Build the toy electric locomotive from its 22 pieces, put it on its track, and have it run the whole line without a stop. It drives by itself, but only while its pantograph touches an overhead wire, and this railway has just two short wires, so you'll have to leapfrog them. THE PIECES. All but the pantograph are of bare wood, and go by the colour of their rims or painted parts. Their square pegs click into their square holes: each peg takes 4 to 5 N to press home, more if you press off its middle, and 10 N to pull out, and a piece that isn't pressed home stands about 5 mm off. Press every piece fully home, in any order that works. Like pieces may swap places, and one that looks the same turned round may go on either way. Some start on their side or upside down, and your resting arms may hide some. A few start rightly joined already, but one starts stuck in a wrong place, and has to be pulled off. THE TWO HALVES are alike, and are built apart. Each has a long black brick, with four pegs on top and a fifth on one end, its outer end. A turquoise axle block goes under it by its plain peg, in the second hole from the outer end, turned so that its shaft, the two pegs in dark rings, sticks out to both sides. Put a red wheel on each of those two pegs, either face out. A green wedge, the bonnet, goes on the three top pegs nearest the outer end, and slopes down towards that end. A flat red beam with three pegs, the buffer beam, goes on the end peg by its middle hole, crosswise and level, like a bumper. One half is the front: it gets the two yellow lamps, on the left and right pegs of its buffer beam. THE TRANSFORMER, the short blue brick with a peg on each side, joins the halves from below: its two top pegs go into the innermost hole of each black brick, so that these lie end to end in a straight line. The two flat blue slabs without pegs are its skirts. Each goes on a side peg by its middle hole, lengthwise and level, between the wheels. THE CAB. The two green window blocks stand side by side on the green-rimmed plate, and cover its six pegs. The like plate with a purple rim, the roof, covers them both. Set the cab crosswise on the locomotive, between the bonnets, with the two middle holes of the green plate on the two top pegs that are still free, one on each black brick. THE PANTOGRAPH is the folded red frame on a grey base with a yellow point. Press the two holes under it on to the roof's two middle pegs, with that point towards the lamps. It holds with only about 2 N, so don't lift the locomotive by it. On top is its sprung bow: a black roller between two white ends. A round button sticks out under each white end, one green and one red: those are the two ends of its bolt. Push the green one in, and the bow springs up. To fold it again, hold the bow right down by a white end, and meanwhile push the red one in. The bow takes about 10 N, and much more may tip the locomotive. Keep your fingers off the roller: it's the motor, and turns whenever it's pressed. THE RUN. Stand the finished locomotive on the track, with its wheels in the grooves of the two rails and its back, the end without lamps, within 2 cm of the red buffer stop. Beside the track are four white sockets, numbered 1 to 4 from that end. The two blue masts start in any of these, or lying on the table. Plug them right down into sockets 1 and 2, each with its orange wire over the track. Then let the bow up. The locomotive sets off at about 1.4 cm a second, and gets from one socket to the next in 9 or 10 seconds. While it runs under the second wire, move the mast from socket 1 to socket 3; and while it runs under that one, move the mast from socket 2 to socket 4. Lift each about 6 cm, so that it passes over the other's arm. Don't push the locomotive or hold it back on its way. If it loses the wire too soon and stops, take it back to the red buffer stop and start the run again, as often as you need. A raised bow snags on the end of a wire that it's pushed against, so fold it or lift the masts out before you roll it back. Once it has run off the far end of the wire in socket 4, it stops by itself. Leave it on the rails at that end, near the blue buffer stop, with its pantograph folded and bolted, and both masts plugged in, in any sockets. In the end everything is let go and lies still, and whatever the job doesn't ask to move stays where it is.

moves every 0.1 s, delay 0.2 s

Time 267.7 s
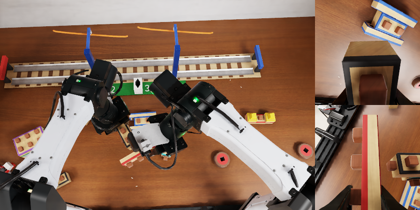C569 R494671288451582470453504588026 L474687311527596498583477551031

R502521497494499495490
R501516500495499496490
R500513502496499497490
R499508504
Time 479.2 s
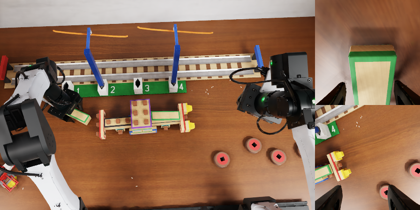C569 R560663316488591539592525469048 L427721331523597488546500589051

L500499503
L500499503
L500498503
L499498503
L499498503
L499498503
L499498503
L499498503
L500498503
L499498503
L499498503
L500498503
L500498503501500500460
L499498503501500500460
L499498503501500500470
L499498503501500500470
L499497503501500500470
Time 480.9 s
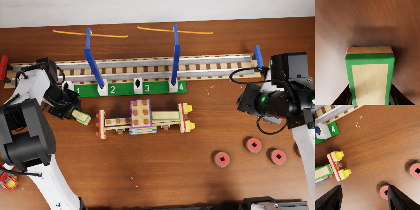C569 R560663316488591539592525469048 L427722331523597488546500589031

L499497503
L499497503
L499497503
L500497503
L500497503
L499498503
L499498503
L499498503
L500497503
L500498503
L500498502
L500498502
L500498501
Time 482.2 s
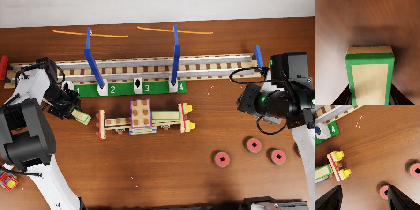C569 R560663316488591539592525469048 L427721332523597488546500589031

L500498501
L500498501
L500498501
L500498501
L500498501
L500498501
L500498501
L500496501
L500493501502500499490
L500487501
L500482501504500499490
L499473503503500500490
L499464504503500501490
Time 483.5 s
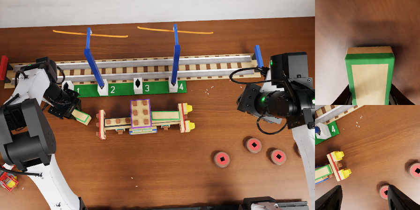C569 R560663316488591539592525469048 L428721331524596487546500589031

L502454511507498503490
L507449515510496505490
L515441517513492506490
L522436517515489506490
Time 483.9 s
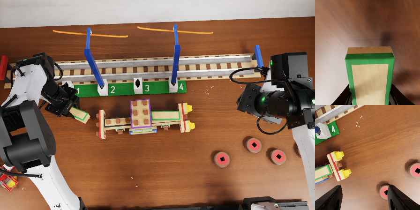C569 R560663316488591539592525469048 L428713331525596487545501589031

L526432513516486504490
L527430509517484502490
L529434504515483500490
L530438499514483498490
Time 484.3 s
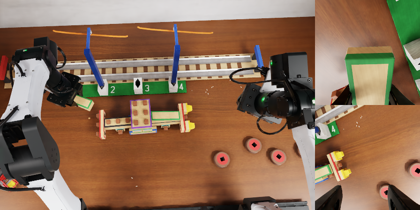C569 R560663316488591539592525469048 L436695336520598502538490592031

L531453493509483496490
L531464488505483495490
L532482482497482494490
L533495476492482494490
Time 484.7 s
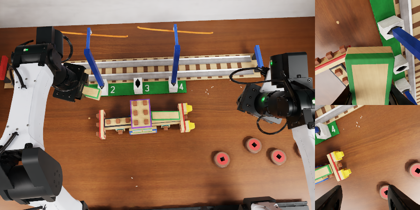C569 R560663316488591539592525469048 L446679336520596517525478594031

L532506472488482494490
L529511470487482495490
L519507477491486496490
L515505479492487497490
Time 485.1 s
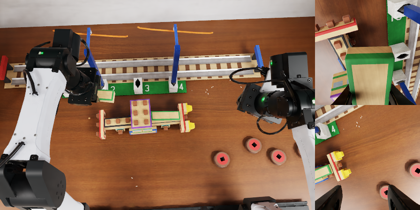C569 R560663316488591539592525469048 L457678330523597512510485598031

L513504480493489498490
L512504481494491499490
L508506484496493499490
L504508487497495499490
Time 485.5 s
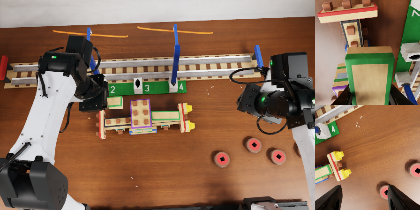C569 R560663316488591539592525469048 L462681326525597506498495600031

L503508489498496500490
L504507492
L503505492
L501505493
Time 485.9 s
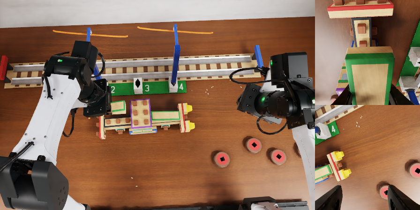C569 R560663316488591539592525469048 L464684323525597502493500600031

L500505493
L500506494
L500504494
L500501494
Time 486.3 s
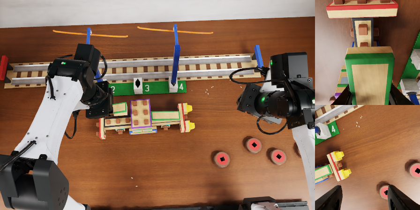C569 R560663316488591539592525469048 L464687323525597502493500600031

L500499494
L500499494
L500498494
L500498496
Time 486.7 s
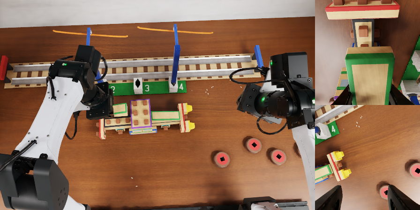C569 R560663316488591539592525469048 L464688322525597502492500600031

L499499497
L499499496
L499499496
L499499497
L499499497
L500499497
L500499497
L499499497
L499499497
L499499497
L499502497
L499504497
L500509498
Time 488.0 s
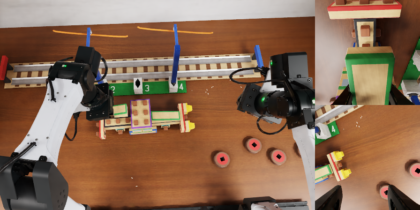C569 R560663316488591539592525469048 L465688322525597502492500600031

L500513499
L500519498
L500521497500499500490
L500517496
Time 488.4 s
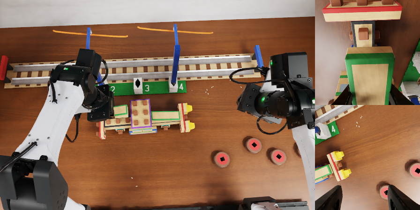C569 R560663316488591539592525469048 L465691322525597504492498600031

L499515496
L500513497
L500513496
L500513496
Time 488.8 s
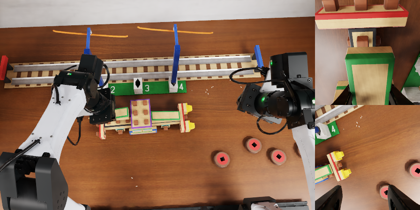C569 R560663316488591539592525469048 L465696322525597504492498600031

L499511496
L499511496
L500511496
L500512497
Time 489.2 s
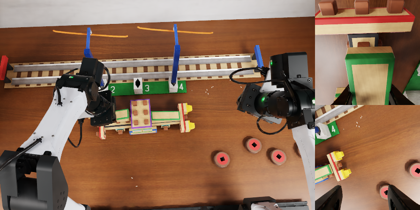C569 R560663316488591539592525469048 L465699322525597505492497600031

L499510496
L499508496
L500507497
L500506498
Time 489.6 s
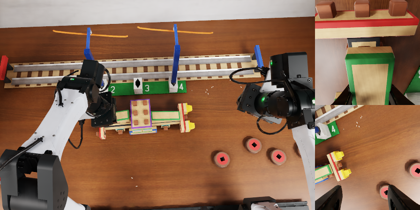C569 R560663316488591539592525469048 L465701322525597505491497600031

L500506497
L500506497
L499506497
L499506497
L500506497
L500506497
L499506497
L499506497
L499506497
L499506497
L499507496
L500508496
L500506497
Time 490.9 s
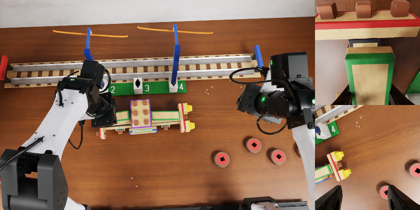C569 R560663316488591539592525469048 L465701321525597505491497600031

L500504498
L500501500
L500499501
hold
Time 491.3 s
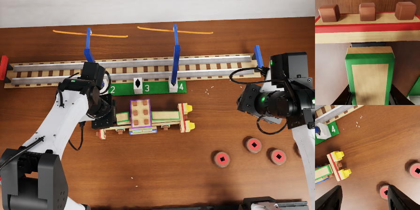C569 R560663316488591539592525469048 L465702321525597504491498600031

hold
L500499502
L500499502
L500499502
L500499502
L500499502
L500499502
L500499503
L500498503
L500498503
L500499502
L500499502
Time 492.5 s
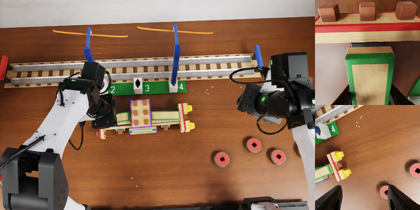C569 R560663316488591539592525469048 L465703321525597504491499600031

L501499502
L503499501
L504499501
L504499502
L502499502
L501499502
L500499502
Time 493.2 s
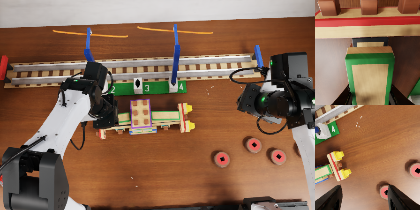C569 R560663316488591539592525469048 L466703320525597503492499600031

L500499502
L500499502
hold
hold
L500499502
L500500502
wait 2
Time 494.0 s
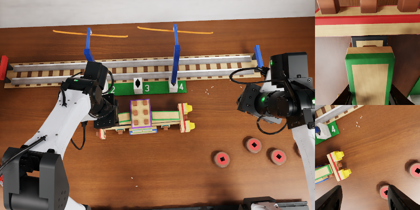C569 R560663316488591539592525469048 L466702321525597504491499600031

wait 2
L500502501
L500503500499500500490
L500505500
L499505500498500500490
L499506499
L499506499498500501490
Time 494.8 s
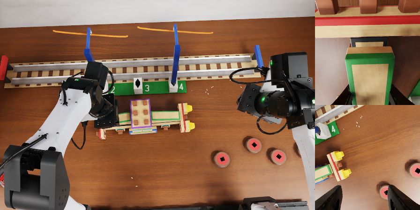C569 R560663316488591539592525469048 L467703321525597502491500600031

L499504499
L499503499
L499503499
L499503499
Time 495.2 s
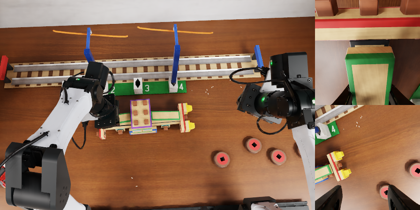C569 R560663316488591539592525469048 L467704321525597501492501600031

L499503499
L499502499
L499502499
L499502499
L499502499
L499502499
L499502499
L499502499
L499502499
L495511494497500503490
L491520489495500505490
L488529484492500508490
L484537479490500510490
L480542474488500512490
L478545469486500514490
L478543471487500514490
L478541471487500513490
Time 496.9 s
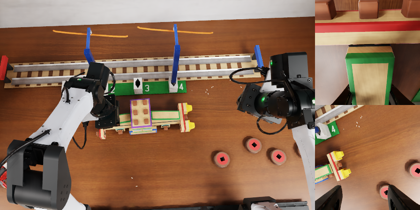C569 R560663316488591539592525469048 L466706321524597501492501600031

L478541471487500513490
L478541471487500513490
L484528481492500509490
L491516490496500505490
L496505496500500502490
L500498500502500500490
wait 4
L500499500502500500519
L500499500502500500519
L500499500502500500516
L500498496
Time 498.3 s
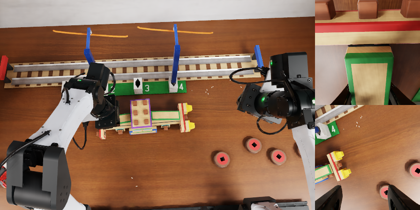C569 R560663316488591539592525469048 L466706321524597502492500600041

L501498496
L502498496
L501495496
L500492496501500497500
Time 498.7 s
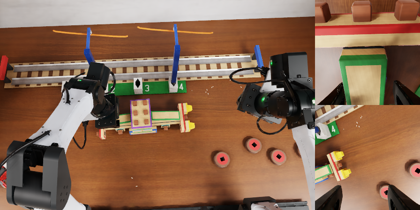C569 R560663316488591539592525469048 L466706322523597503492499600049

L499486497502499496500
L498479497504499496500
L496470498505500496500
L493461500506499496500
L494458505504500497533
L497458508503502498533
L499456509503502498515
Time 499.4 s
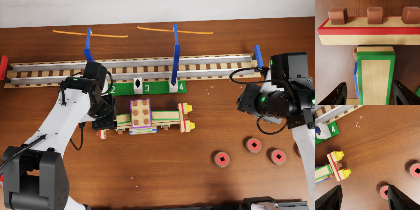C569 R560663316488591539592525469048 L464701319522598500490502599058

L499456508503502498500
L500458507503502497500
L500460506504502497500
L501469504505504499500
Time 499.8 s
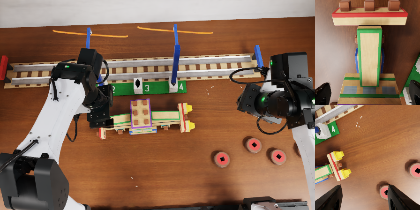C569 R560663316488591539592525469048 L464688321522598499491503600081

L502476502506505500500
L503482500506508502500
L505484499507511504500
L507485499509514506500
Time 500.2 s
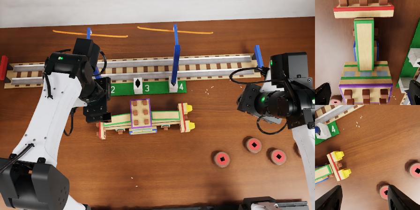C569 R560663316488591539592525469048 L463681322521598501493500600081

L507486498511516507500
L506487499513518509500
L505487499515520510500
L505490496515521511500
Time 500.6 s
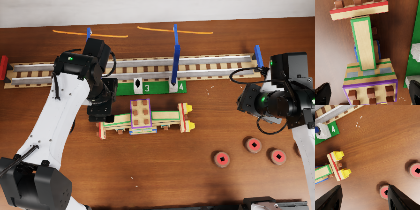C569 R560663316488591539592525469048 L466680322513599504506495600081

L504493494514521512500
L504494494513520513500
L503494494513520514500
L503494495514520514500
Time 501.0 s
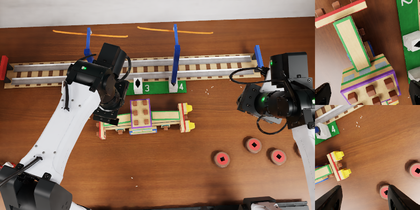C569 R560663316488591539592525469048 L470680323504599516527484595081

L502493495514520514500
L502492495514519514500
L503492495514519514500
L503492494515519514500
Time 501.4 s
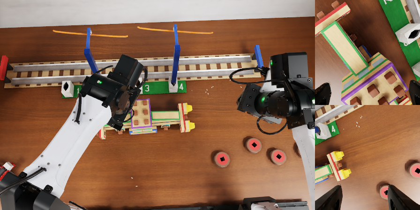C569 R560663316488591539592525469048 L474681323495596529548477585081

L503491494515519515500
L502490493515518515500
L502489493515518516500
L502488492515517516500
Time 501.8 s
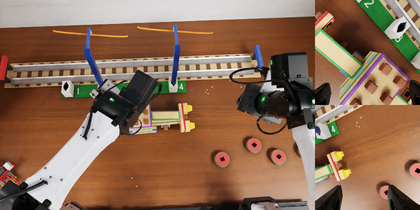C569 R560663316488591539592525469048 L479681322490589544566473570081

L502487491516517516500
L502487490517516516500
L501486489517515516500
L501485488517514517500
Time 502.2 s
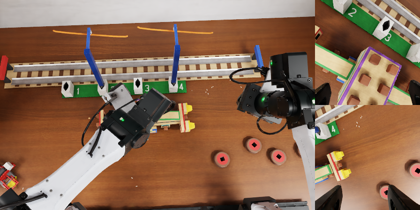C569 R560663316488591539592525469048 L484680320488579560581473552081

L500484488517514517500
L500484486518513517500
L498484484519512517500
L497483482519511517500
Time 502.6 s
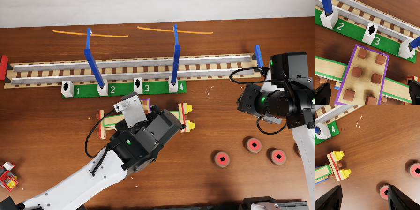C569 R560663316488591539592525469048 L488678316489566575592478533081

L495483481519510518500
L493483481519508517500
L491484480518507516500
L490489483515504514500
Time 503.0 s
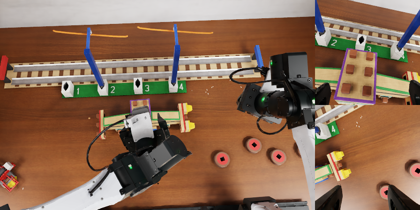C569 R560663316488591539592525469048 L492676311493548587598485516081

L490493485513503512500
L492504489511502510500
L494513492508501509500
L495526495505500508500
